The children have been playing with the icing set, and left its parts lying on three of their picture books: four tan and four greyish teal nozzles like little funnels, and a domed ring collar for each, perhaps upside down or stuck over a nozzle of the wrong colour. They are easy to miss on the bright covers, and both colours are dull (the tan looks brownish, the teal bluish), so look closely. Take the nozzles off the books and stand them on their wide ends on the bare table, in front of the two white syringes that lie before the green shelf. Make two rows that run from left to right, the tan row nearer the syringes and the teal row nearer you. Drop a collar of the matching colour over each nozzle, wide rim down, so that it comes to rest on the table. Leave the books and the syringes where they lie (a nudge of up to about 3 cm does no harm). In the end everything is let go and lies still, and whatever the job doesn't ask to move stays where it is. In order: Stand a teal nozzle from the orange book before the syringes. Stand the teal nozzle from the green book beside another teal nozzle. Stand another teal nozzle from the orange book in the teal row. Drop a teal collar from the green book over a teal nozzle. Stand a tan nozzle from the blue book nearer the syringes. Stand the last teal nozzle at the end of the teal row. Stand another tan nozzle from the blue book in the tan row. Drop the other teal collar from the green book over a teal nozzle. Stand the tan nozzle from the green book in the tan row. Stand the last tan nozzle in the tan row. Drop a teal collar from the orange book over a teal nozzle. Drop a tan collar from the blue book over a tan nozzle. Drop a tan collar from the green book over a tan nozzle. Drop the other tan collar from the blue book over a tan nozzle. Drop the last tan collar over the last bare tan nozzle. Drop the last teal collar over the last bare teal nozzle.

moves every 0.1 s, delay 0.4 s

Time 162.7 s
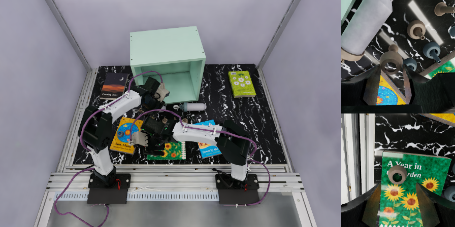C560 R477727328452587493487501599055 L473725378523594526576500435035

R497508500 L500501499
R495517498 L499503497
R495523499 L499510497
R494526500 L498516497
R492519503500501503500 L500521501
R490512505501501504500 L503524505503500498490
R489505505501501505500 L504527507504500498490
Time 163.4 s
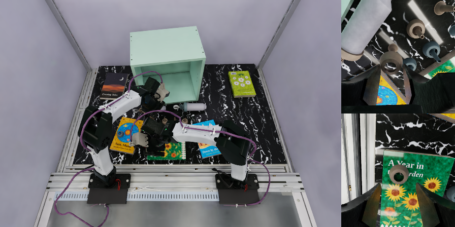C560 R478730327454588492486502599055 L473726377523594525576499435035

R490503505501501505500 L504528507504500498490
R492502504501501504500 L503527505
R493501503501501503500 L503522506
R493501503501501503500 L504511509504500498490
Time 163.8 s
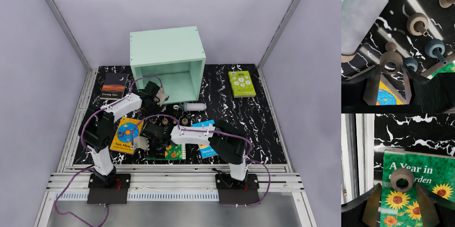C560 R478736327455589491486503599055 L472732376522594524576499435035

R494501503500501503500 L504505509505500497490
R494501503500501503469 L504502508504500498514
R495501503500501503469 L503501506503500498513
R495501502500501502477 L503500505503500499512
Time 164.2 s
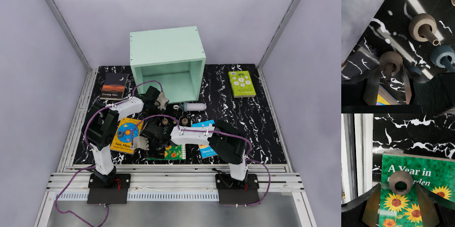C560 R478736327454588492486502599055 L472740375522595523576499435035

R495501502500501502488 L503500505503500499500
R495501502500501502488 L503500505
R495501502500501502488 L502500505
R495501502 L501500505
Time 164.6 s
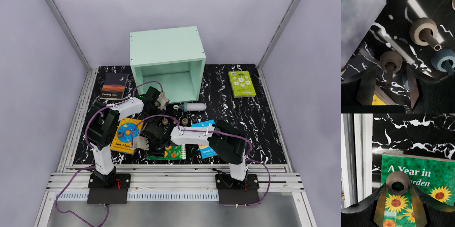C560 R478736327454588492486502599037 L472741376522594524576499434047

R495495502 L502488505
R495489502 L502476505
R495475502 L502455505
R495461502 L502433507503499498500
R501452512 L495431504505502497506
R506446521501499503490 L485438495505505497506
R511452522500499503490 L480458488503506499505
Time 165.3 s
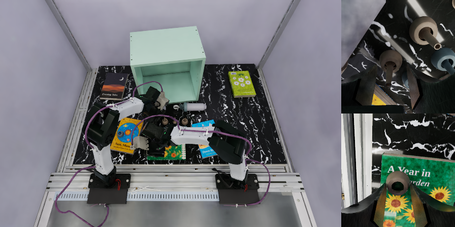C560 R478736327454588492486502599037 L472740375521595522576498435047

R517455529500498503490 L473474484501506500500
R519457531500497504490 L469486481500506500500
R521457533500496504490 L465490477500507500500
R516461526500496504490 L472490481501506499500
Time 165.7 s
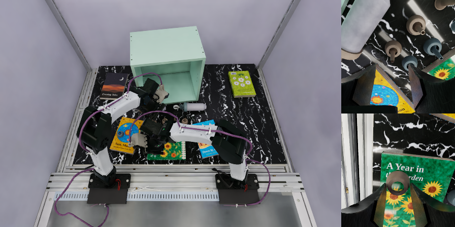C560 R478728331455589492486502599037 L470723376524594525573499432053

R516462527501495505490 L473489484502507499500
R517466527500494505490 L473491483503508498500
R521468532500494505490 L467494478502508499500
R523471538500495504490 L463493476502508499500
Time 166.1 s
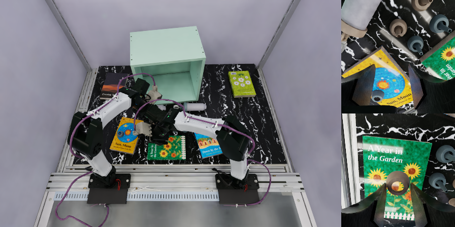C560 R484722342455589492487503599037 L460722370524594522571499429053

R524478538500495503490 L464491477502509499500
R523485534499494502490 L466493478502510498500
R523493533498493501490 L466496476501510499500
R524496533497493501490 L465497475501511499500
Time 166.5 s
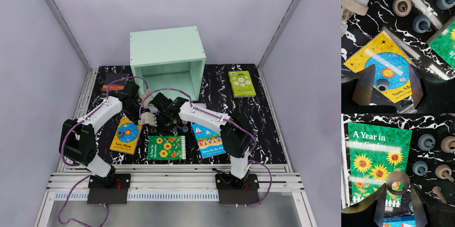C560 R489716352453588492485501599037 L451721365526594521567499426053

R523494533497493502490 L467497475501511499500
R521497529498493503490 L471498477501512498500
R518500523498493503490 L477500479501513498500
R511500512498494503490 L487501483500512498500
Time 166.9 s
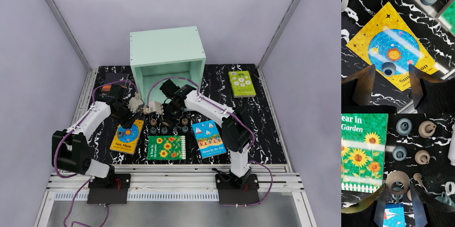C560 R496715365454588492483500599037 L439720359527594521563499422053

R503504506498495503490 L496506489500509498500
R498505503498496503490 L502509495500506498500
R495506502498497504490 L503511498500503498500
R495507503498498504490 L503511501
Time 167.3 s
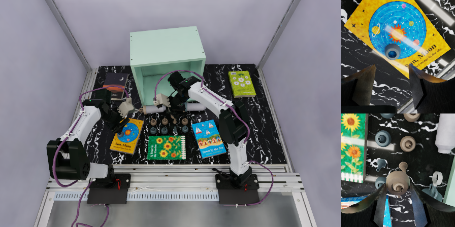C560 R503718375454588490479501598037 L429720354529594519556499417053

R495506504499499504490 L503510504
R496506503499499504490 L503510504
R497507502499500503490 L503509505
R497508501498500503490 L503509505
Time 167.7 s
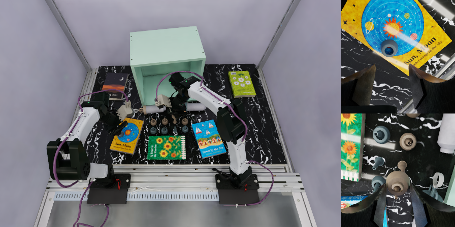C560 R502721375455588488477502597037 L429723352530594516552498415053

R498509501498500503490 L503509504
R498507501498500503490 L503507503
R499504500497500503490 L503505502
R499501500498500503490 L503503502
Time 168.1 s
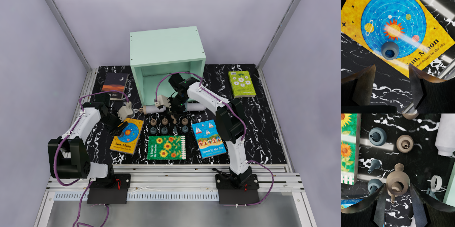C560 R502723376454588488477501597037 L429725353530594516552498415053

R499499499497499503490 L503502502
R499498499498500503490 L503503501
R499498499498500502490 L503503501
R499498499498500502490 L503502501
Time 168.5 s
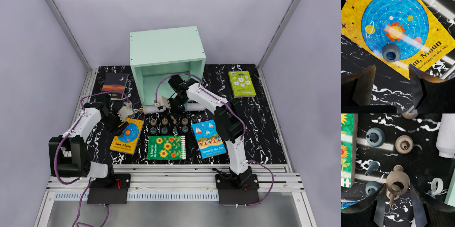C560 R501725377454588488477501597037 L429726354530594517552498415053

R500498499498500502490 L503502500
R500498499498500502490 L503502500
R499498499498500502490 L503502500
R499498499498500502490 L503502500
R500498499498500502490 L503502500
R500498499498500502490 L503502500
R499498499498500502490 L502501501
R499498499498500502490
R499498499498500502490
R500498499498500502490
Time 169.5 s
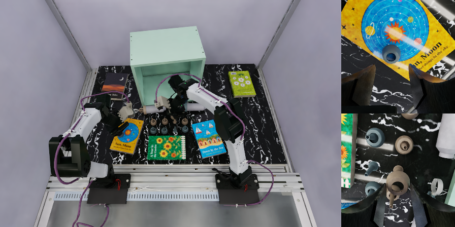C560 R501725377454588488477501597037 L429727354531594517552498415053

R500498499498500502490
R499498499498500502490
R500498499498500502490
R500498499498500502490
R499498499498500502490
R499498499498500502490
R499498499498500502490
R499498499498500502490
R499497499498500503490
R500497499498500502490
R500497500
R501498500
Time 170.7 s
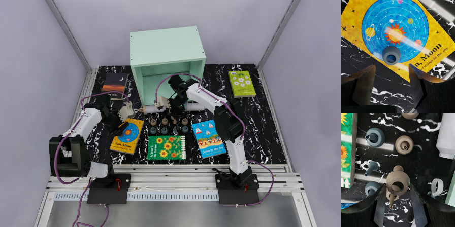C560 R501725376454588488476501597037 L430727354532593517552498415053

R501498500
R501497501
R501497501
R503505502 L500505500
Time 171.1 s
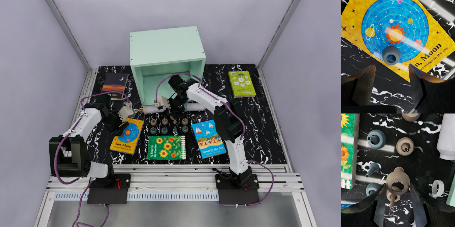C560 R501725376453587487476502597037 L430727354532593517552498415053

R504512502 L499510501
R506516503 L499513501
R505515502 L499510501
R503510502 L499509503
R501504502 L499508503
L499510502
L499511501
L499510502
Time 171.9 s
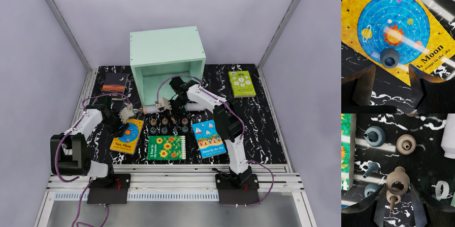C560 R502729377453587486477503597037 L430730354532593517552498415053

L499510502
L499508502
L499505502
L499503502
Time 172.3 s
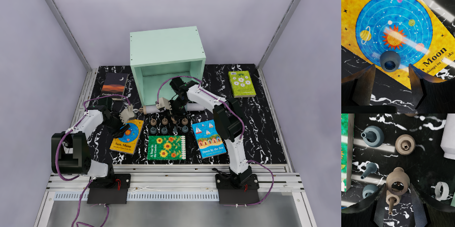C560 R502730377453587486477503597037 L430733354532593516552497415053

L500501502
hold
hold
hold
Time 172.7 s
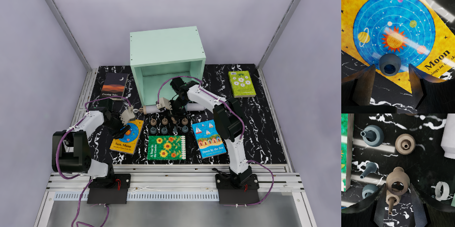C560 R502730377452587486476502597037 L430735354532593517552498415053

hold
R499507501
R499515501
R499522501
R498528502
R498527503
R497524503
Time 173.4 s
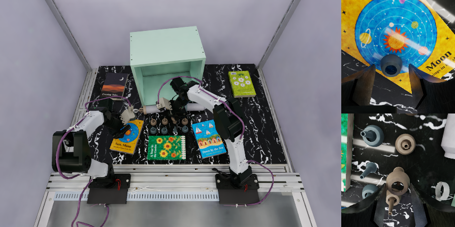C560 R502731377452587486476502597037 L430735354532593517552498415053

R497517503
R497511503
R498507503501500501514 L499500500500500500471
R499506501500500500512 L499500500500500500471
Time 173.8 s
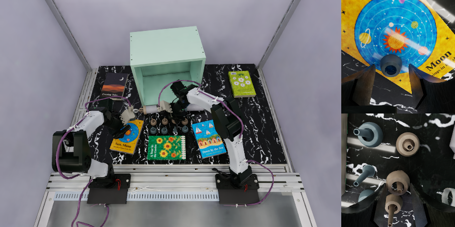C560 R503738376453587486476503597037 L430735354532593517552498415053

R499506500499500500510 L499500500500501500478
R499505501 L500500500501501500489
R499505501 L500500500501500500489
R500505501 L500500500500500500489
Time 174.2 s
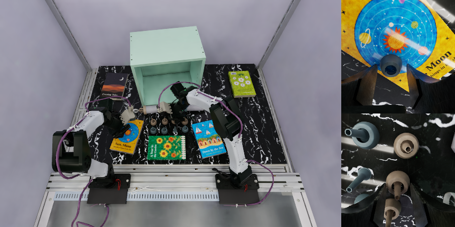C560 R502739377452587487476502597048 L430735354532593517552498415036

R500493501 L499494500
R500480501 L499488500
R500459501 L499474500
R499437502 L500460500
R506435500501508500500 L500462502
R517442494501516500500 L499469503
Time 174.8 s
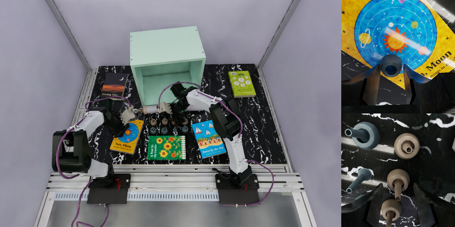C560 R502739376452587486476503597048 L430735354532593517552498414036

R532458486499524499500 L499482498
R542472484499529498500 L499488497
R544485487499530497500 L512479502502495500490
R540490493502530498500 L524471505502490500490
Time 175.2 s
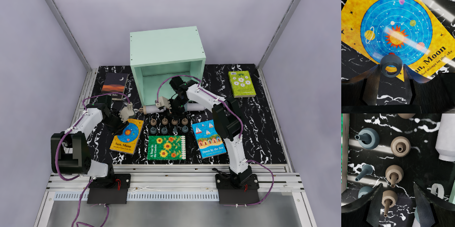C560 R502726378450586489479501598048 L430728355532593517552498414036

R528491500504524499500 L526468506503488501490
R524490503505522499500 L533470508503486501490
R521489505505520499500 L535477507503483502490
R524491503505521499500 L540481508502482502490
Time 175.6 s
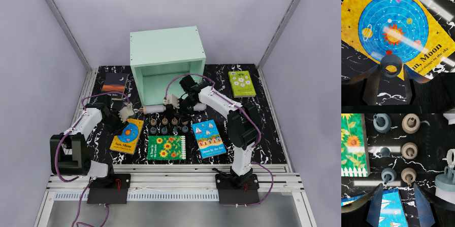C560 R515721370451587496504507600048 L432728353532593515554495416036

R521492504504518499500 L533483511504484502490
R522491503505518499500 L533483517505482501490
R522491504505518499500 L535487518505481501490
R526493501504520499500 L542489518505481501490
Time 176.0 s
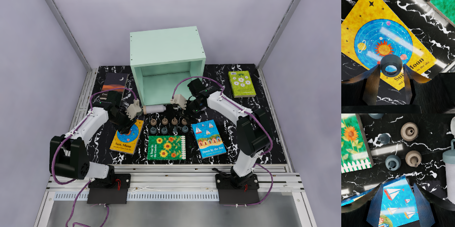C560 R522721368452587505522506597048 L444724353530594516559495420036

R521492503504517499500 L536489518506484501490
R521491504505518499500 L537487519506483500490
R522492503505518498500 L539485521507482500490
R527494500504520498500 L546485521507482500490
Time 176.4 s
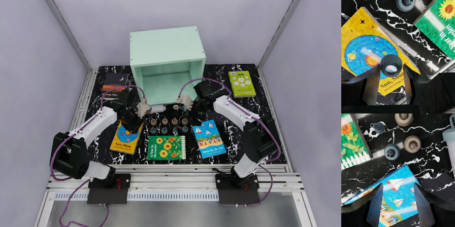C560 R529720366454588512535506593048 L455723353526595518568495427036

R523493502504517498500 L540486518507484499490
R523492503504518499500 L539485518507483499490
R523492502504518498500 L539484518507482499490
R527492500504520498500 L547482519507482500490
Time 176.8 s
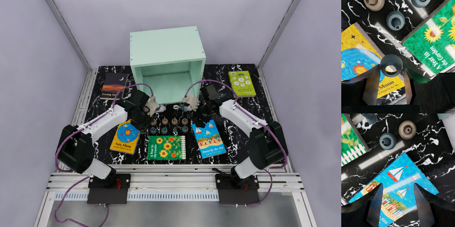C560 R535720364456588519548506587048 L466722355523595521575496434036

R523492501504517498500 L539484515506485500490
R524492501504518498500 L537484512505484500490
R525493500503518498500 L535484510504483501490
R529494498502520498500 L541483512504482501490
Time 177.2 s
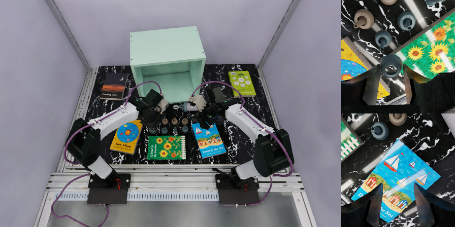C560 R542719362460588526562505578048 L481721358521595525583497444036

R525493499503518498500 L535484510504485501490
R530493496502520497500 L529486507504483502490
R532495492501522497500 L521486506504481503490
R532496492500521497500 L518485507504482502490
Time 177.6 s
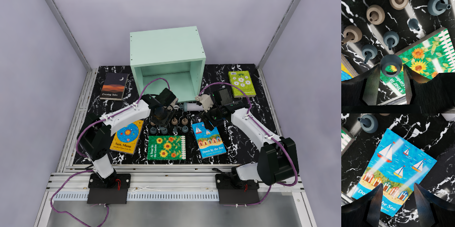C560 R548718361464588532571504570048 L492720361518594527588497452036

R527496493500521497500 L512494507504487502490
R520497495499518497500 L504501507504491502490
R517499496499517497500 L501506508505493503490
R515499497499516497500 L502506509505495502490
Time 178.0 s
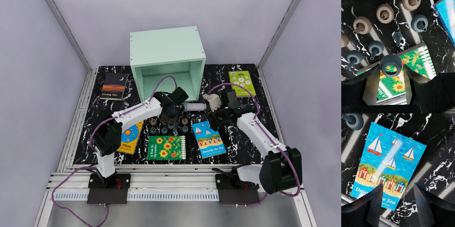C560 R556716359470587539582503557048 L502719362515595529593497463036

R514499498500515497500 L503506509505496502490
R512498499500512497500 L504506509506497501490
R510498499500509497500 L503507508506497501490
R509498500500507497500 L503507508506497501490
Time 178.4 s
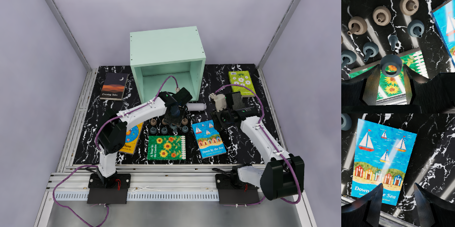C560 R559716358475587542589503546048 L502721362512595529595498469036

R508498500501505497500 L503507508505497501490
R508498501501505497500 L503504508505497501490
R507498501501505497500 L502502507505498501490
R507498501501505497500 L501500506505498501490
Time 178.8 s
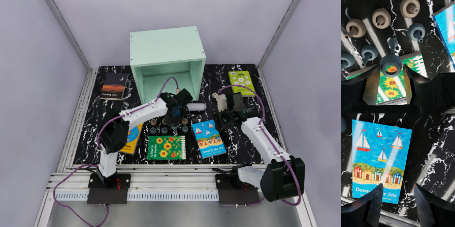C560 R560715357477588542591504541048 L503724363512595529595498469036

R507498501501504497500 L501498506505498501490
R507498501501504497500 L501498506505498502490
R507498501501504497500 L501497506505498502490
R507498501501504497500 L500497506505498502490
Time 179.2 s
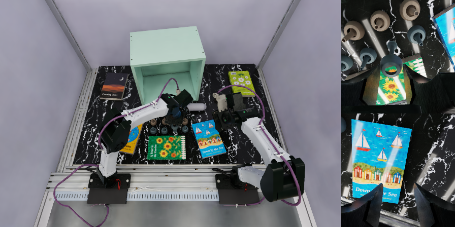C560 R560715357478588542591504540048 L504725363512595529595498469036

R507498501501504497500 L501497506505498501490
R507498501501504497500 L501496506505498501490
R506498501501504497500 L501496506505498501490
R505498500500503498500 L500496506505498501490
R503499500 L500496506505498501490
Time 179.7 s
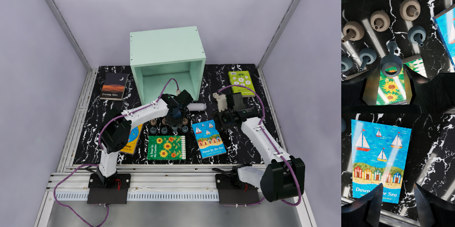C560 R560715357478588543591503540048 L504726363512595529595498469036

L500496506505498502490
L500496505505498502490
R500498501 L500496505505498502490
R500498501 L500496506505498501490
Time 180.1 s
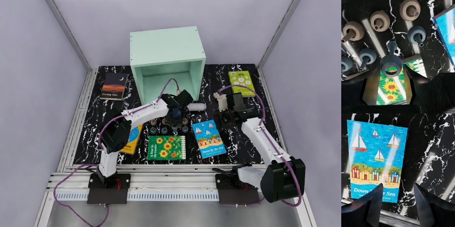C560 R562715357481588543592502538048 L504726363512595529595498469036

R500498501 L500496506505498501490
R500498502 L500496505505498502490
R500498502 L500496505505498502490
R500498502 L500496506505498502490
R500498502 L500496506505498501490
R500498502 L500496505505498501490
R500498502 L500496505505498502490
R500498502 L500496505505498502490
R499498502 L500496506505498501490
R499498502 L500496506505498502490
R499498502 L501499507505498502490
R499498502 L501501508505498502490
R499498502 L501506508505498501490
R499498502 L501510508505498501490
R499498502 L501517508505498501490
R499498502 L501522508505498501490
L501525508505498501490
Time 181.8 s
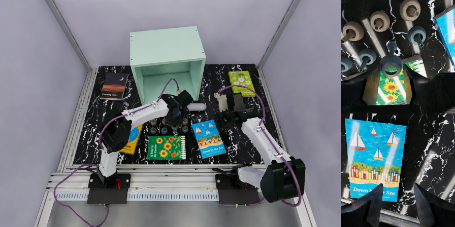C560 R562715357481588543593501537048 L504727363512595529595498469036

L502525508506498501490
L501523507505498501490
L501519508505498501490
L503509509506498500490
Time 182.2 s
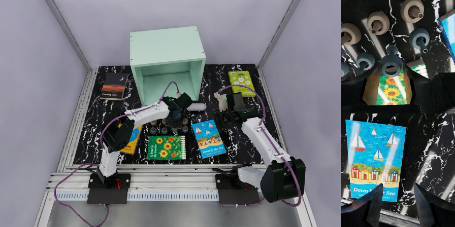C560 R562715357481588544593501537048 L504733363512595529595498469036

L504502510507498500490
L503499509506498500514
L502499508506498501513
L501499507505498501511
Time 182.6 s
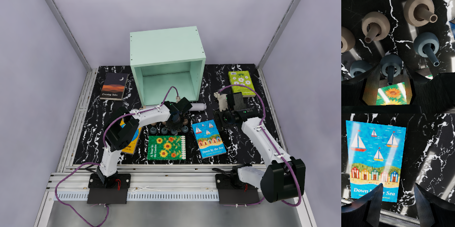C560 R562715357481588544593501537048 L503740363511595528595498469036

L500499506505498502500
L499499506505498502500
L499499506504498502500
L499499506504498502500
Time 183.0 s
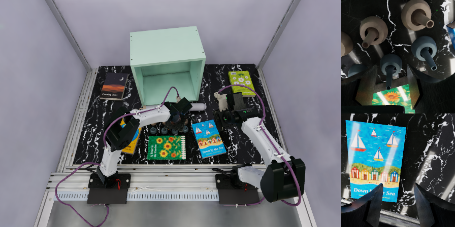C560 R562715357481588543593501537048 L504740364512595530595497469048

L499487506504498502500
L499475506505498502500
L499453506505498502500
L501431507505498501500
L490428507507498499500
L475434502509498499500
L456452496508498500500
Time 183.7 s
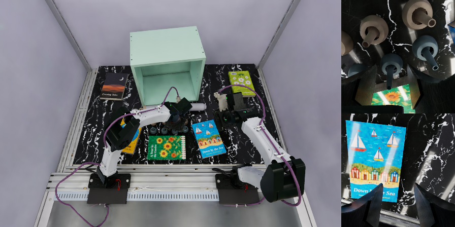C560 R562715357481588543593501537048 L503740363510595528595499469048

L447467494507499501500
L445480497507499502500
L448486499507500502500
L454485500509501500500
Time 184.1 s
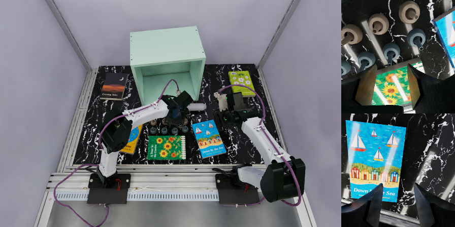C560 R562715357481588543593501537048 L502724362514594531595496469048

L459484502510501498500
L459482503510501497500
L459481504510501496500
L460482503510502497500
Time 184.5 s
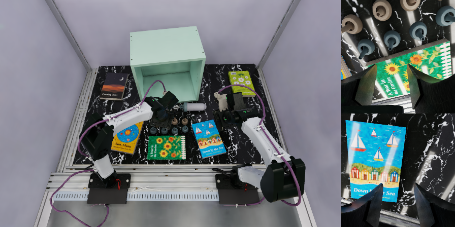C560 R562715357481588543593501537048 L484723358510595531595500470048

L459483502509502497500
L459483501509503498500
L459484501508503498500
L461485500508503499500
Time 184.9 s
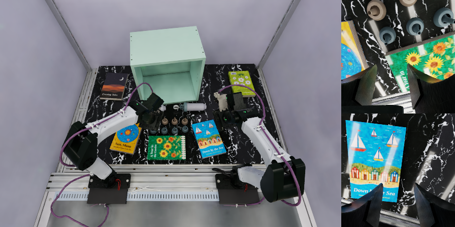C560 R562715357481588543593501537048 L470721356512593535596499471048

L465486500508503500500
L469488499507503500500
L474490499505503501500
L478491499504502501500
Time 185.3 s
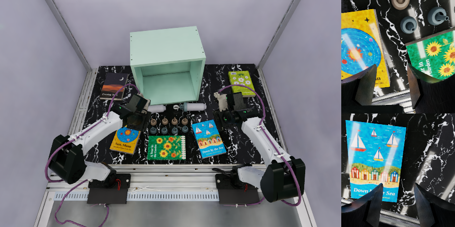C560 R562715357481588543593501537048 L457718354514591538596497471048

L484493498503502501500
L486494497503502501500
L487494497503502501500
L487493497503501501500
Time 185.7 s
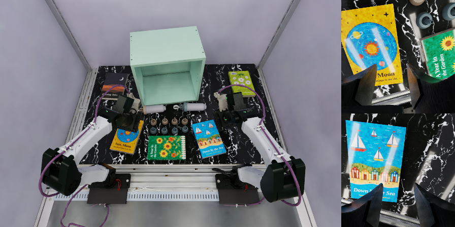C560 R562715357481588543593501537048 L449716354515589542595498470048

L487493498503501501500
L487493497503501502500
L486494497503501502500
L489494497503500502500
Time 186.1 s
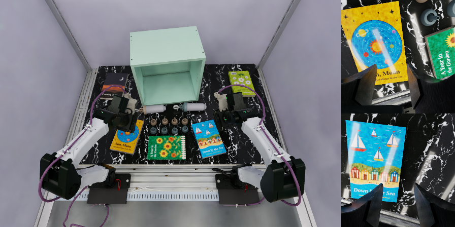C560 R562715357481588543593501537048 L446716353517589543595498468048

L492495498
L495495499
L495496499
L495496499
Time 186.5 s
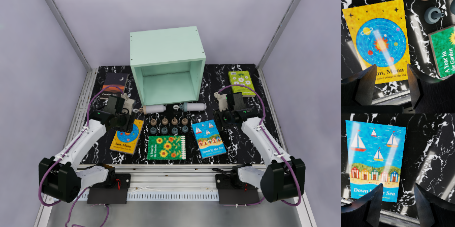C560 R562715357481588543593501537048 L443715352517588544595498468048

L496496499
L496496500
L495495500
L495495500
L496495500
L496495500
L496495500
L496495500
L495495500
L496496500
L496496500
L497498501
L497498501
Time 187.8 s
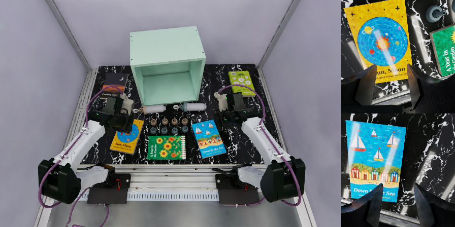C560 R562715357481588543593501537048 L443715352517588544594498467048

L497498501
L497498501
L497498501
L497498501
L497498501
L498498501
L498499501
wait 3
